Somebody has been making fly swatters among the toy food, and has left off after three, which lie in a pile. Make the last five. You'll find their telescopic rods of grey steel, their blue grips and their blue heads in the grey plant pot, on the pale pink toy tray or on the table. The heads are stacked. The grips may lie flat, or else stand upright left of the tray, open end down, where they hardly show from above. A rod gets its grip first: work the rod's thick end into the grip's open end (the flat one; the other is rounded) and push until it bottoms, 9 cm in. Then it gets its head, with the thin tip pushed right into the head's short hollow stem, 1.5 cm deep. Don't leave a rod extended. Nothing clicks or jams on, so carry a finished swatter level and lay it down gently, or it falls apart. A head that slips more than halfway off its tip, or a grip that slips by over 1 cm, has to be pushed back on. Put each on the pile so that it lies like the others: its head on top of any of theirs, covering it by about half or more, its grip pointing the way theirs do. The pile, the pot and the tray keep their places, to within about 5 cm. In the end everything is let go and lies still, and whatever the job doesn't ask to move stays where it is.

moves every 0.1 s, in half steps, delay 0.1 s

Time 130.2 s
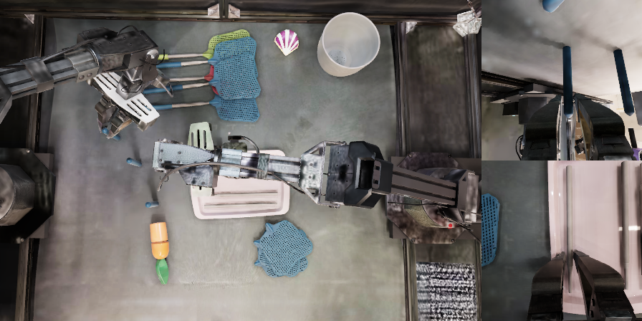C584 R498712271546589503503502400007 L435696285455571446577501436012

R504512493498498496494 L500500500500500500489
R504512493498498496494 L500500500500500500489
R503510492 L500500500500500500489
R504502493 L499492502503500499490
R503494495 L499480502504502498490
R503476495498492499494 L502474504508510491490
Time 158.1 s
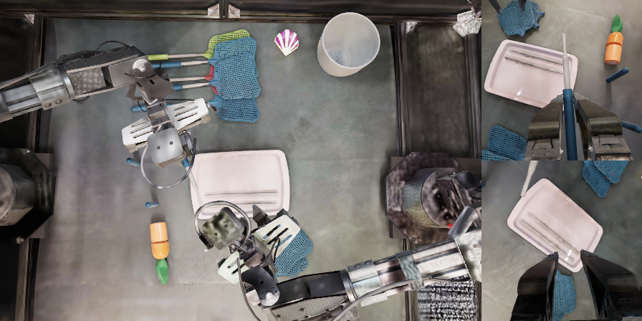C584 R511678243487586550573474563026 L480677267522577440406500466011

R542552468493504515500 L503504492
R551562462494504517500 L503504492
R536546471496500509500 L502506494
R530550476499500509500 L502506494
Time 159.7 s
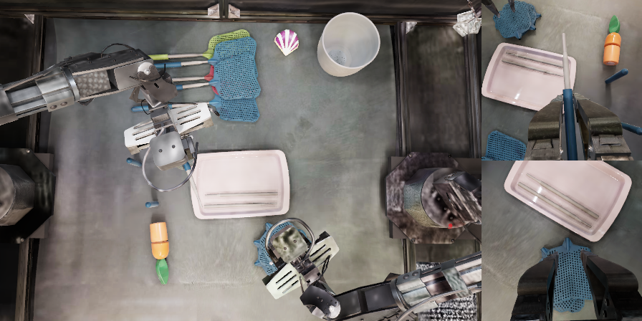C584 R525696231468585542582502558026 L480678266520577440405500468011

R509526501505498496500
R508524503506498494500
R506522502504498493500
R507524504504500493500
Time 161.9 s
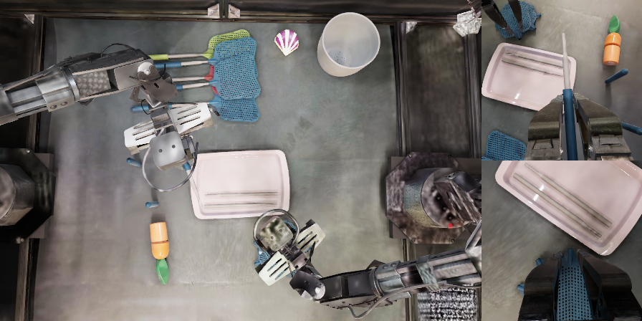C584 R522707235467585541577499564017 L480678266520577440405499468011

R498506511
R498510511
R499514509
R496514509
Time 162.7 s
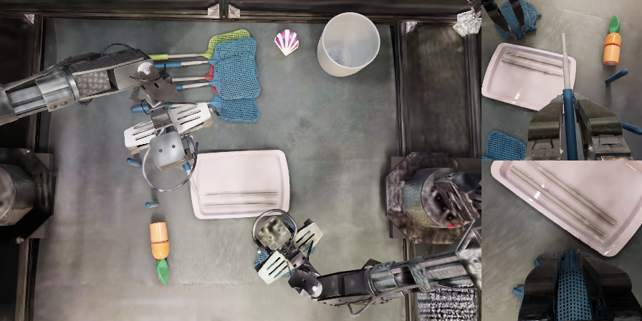C584 R522710235466585541576499565017 L480678266520577440405499468011

R499502509
R499500509
R499500509
R501502510
R499500509
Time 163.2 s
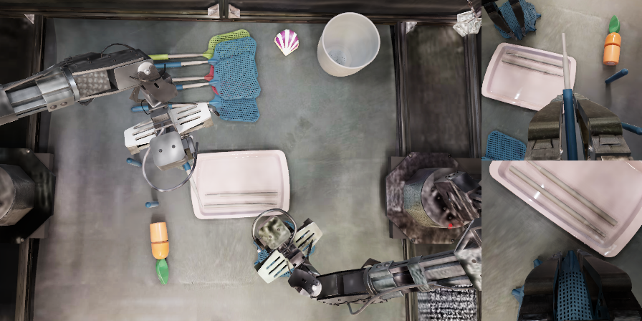C584 R522711236467585541577499564017 L480678266520577440405499468011

R499500504499500502484
R499500502499500502484
R498498499499500502493
R500498500500500500493
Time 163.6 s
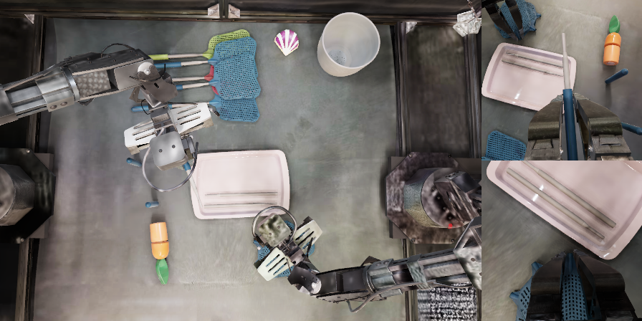C584 R521711237466585541577500564009 L480678266520577440405500468011

R500498500500500500493
R498492499 L501500498498500499490
R498486499 L503500495497502498490
R500466500 L504500493494502498490
R497446498501502503493 L504500493494502498490
R485426493506506509493 L502502497
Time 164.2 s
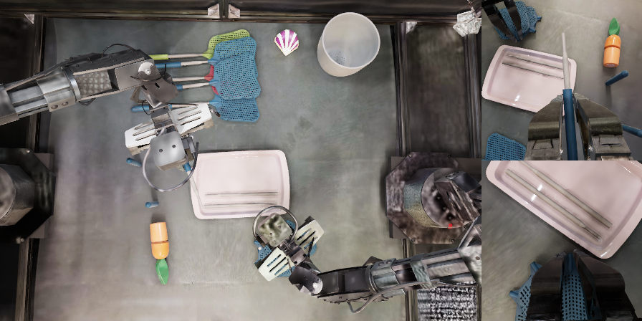C584 R522707237468585542577498563009 L481678265520576438405499468011

R473414487513510513493
R476434482511508512493
R465438473515508514493
R452432471518512516493
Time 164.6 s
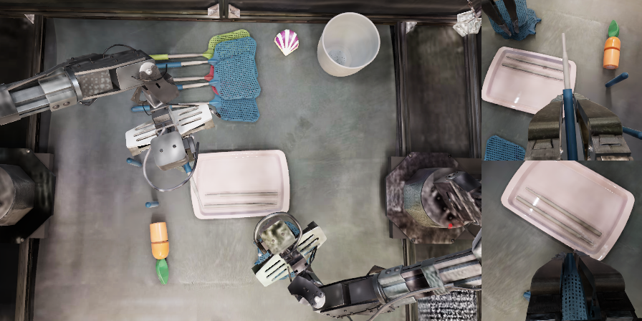C584 R519696237466579550582499557009 L481678265520575437405499468011

R455442473516510515493
R450450475519512515493
R439450472522514514493
R446456472520512513493
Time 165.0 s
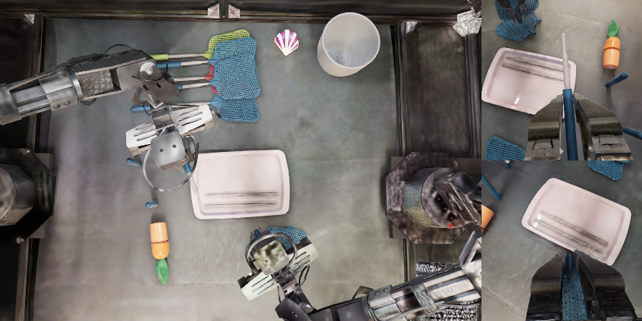C584 R510687235465570563587499549009 L481678265520575437405499469011

R443456475520512513493
R435454479522512514493
R443458482520512513493
R448464492518510512493
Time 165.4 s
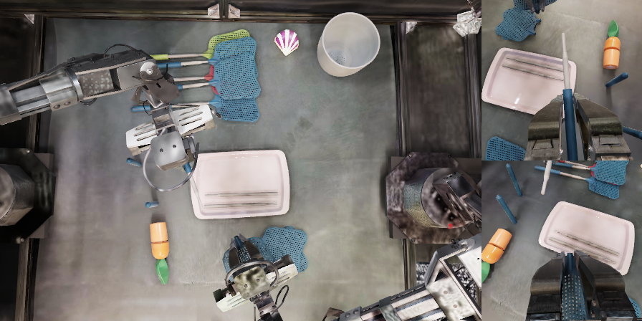C584 R501681233467559574591499541009 L481678265520575437405499469011

R452470500516508508493
R458474506515508507493
R465476510512508508493
R472480513507504507493
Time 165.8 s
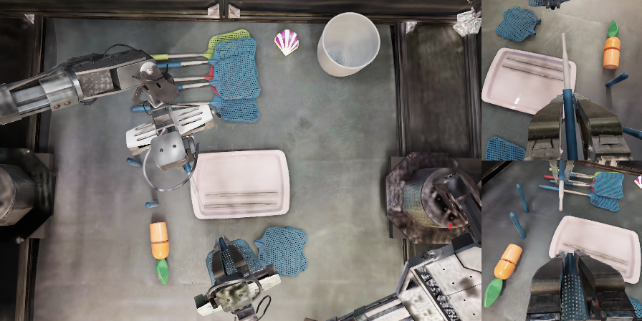C584 R495679233469551580593498537009 L481678265520575437405499469011

R480482513504502505493
R484484514
R484484514504502505493
R485486512
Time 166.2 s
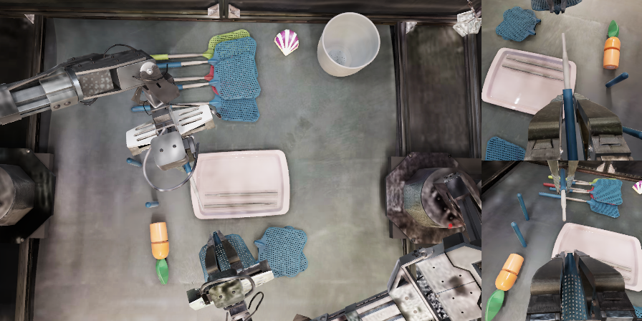C584 R493678236470549582594499535009 L481678265520575437405499469011

R486486510
R486484510
R488486507
R490488501
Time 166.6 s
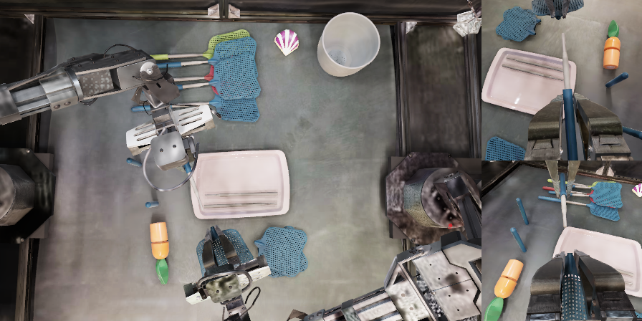C584 R492678238471548582594499534009 L481678265520575437405499469011

R492488497
R492488497
R492488497
R492486497
R493490496
R497492498
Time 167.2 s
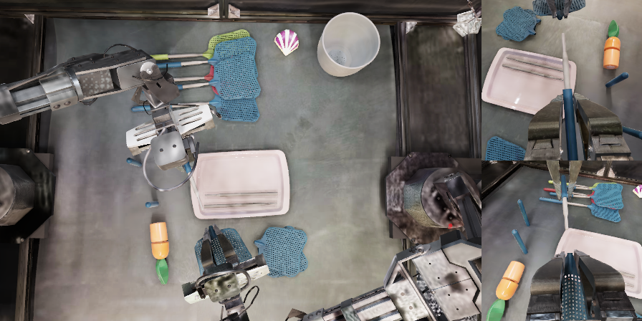C584 R491677238470548582594500535009 L481678265520575437405499469011

R498496499
R498496499
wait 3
R499496504
R497492508
R494492513
R494492517
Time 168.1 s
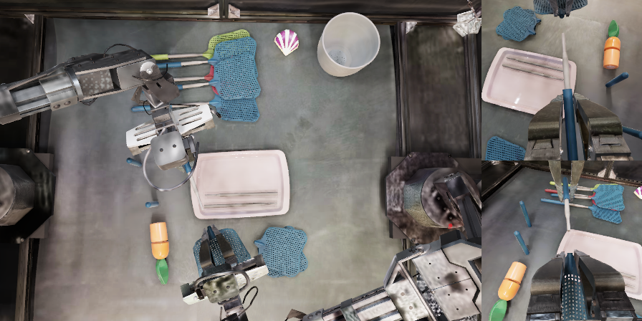C584 R490676239469548582594499535009 L481678265520575437405499469011

R492492519
R495492516
R496492514
R497492512
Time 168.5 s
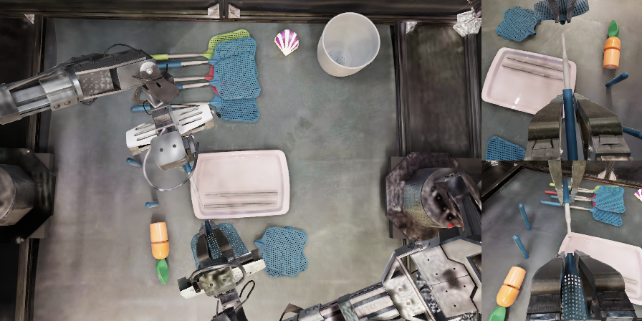C584 R489676241470548582594499535009 L481678265520575437405499469011

R499492509
R500490507
R501490506
R502490504
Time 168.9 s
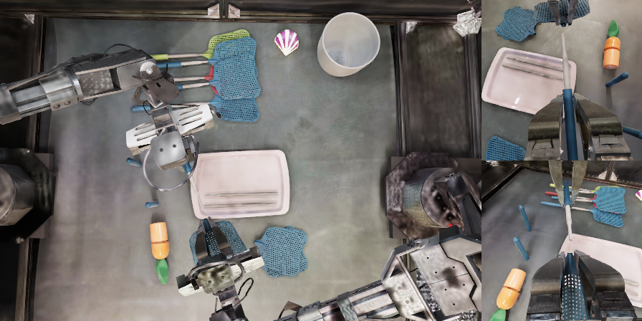C584 R489676242470548582594499535009 L481678265520575437405499469011

R502492504
R502490504
R502494504
hold
R502502501
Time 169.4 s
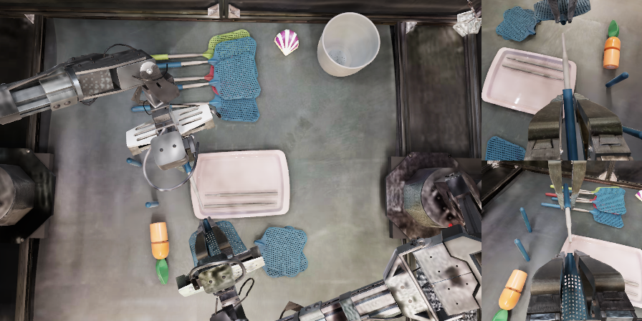C584 R489675242469548582594500535009 L481678265520575437405499469011

R502502501
hold
hold
hold
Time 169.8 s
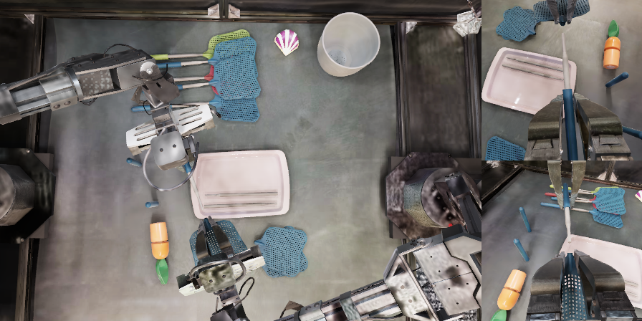C584 R489675242469548582594500535009 L481678265520575437405499469011

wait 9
R498500503
R497502508
R496502514
R494504517
R495502516
R496502509
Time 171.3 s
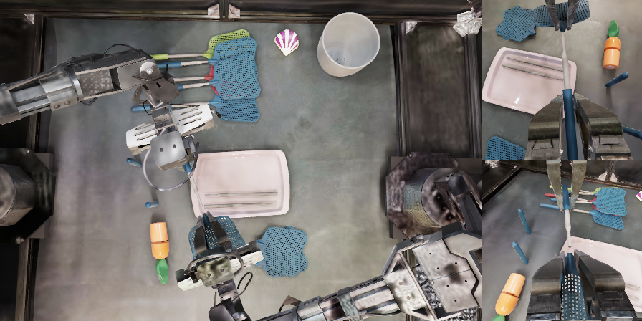C584 R488676245470548582594500535009 L481678265520575437405499469011

R497500505
hold
hold
hold
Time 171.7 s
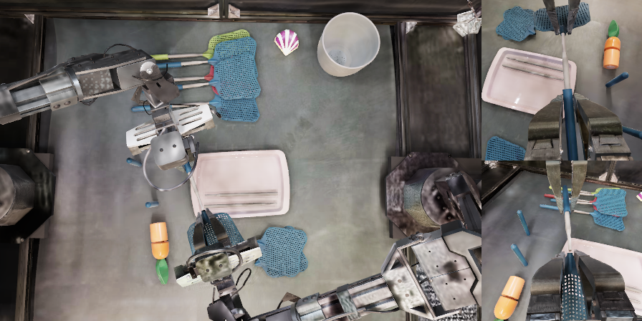C584 R487676246469548582594500535009 L481678265520575437405499469011

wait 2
R500498500
R500496500
R500496500
R499494502
R499494502
R501492503
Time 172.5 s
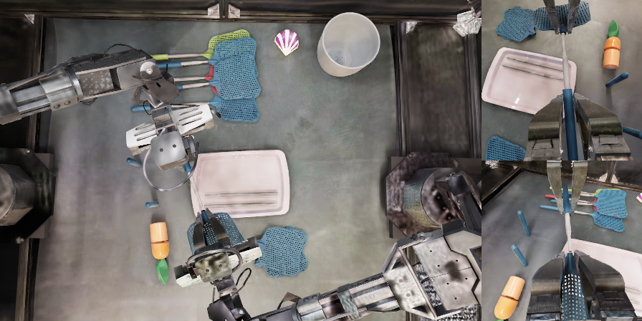C584 R487675246469548582594499535009 L481678265520575437405499469011

R499492502
R498494503
R498494503
R498494503
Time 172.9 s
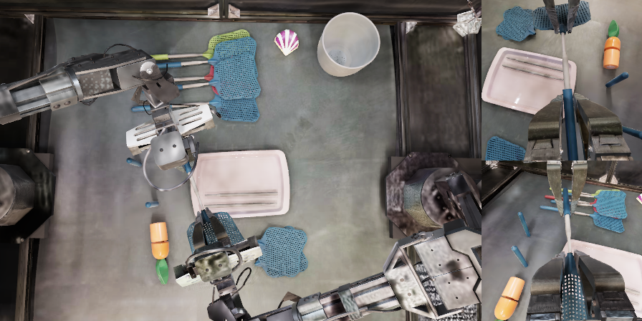C584 R487675246469548582594499535009 L481678265520575437405499469011

R498494503
R497494505
R496494502
R496496502
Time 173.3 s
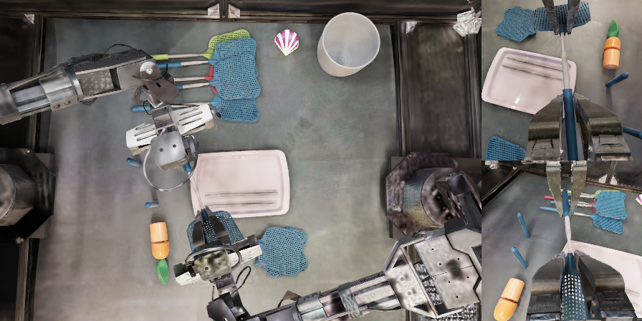C584 R487675247470548582594499535009 L481678265520575437405499469011

R497496501
R497496501
R497494501
R497496501
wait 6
R500498500496500499493
R500500500492502497493
R500502500483504494493
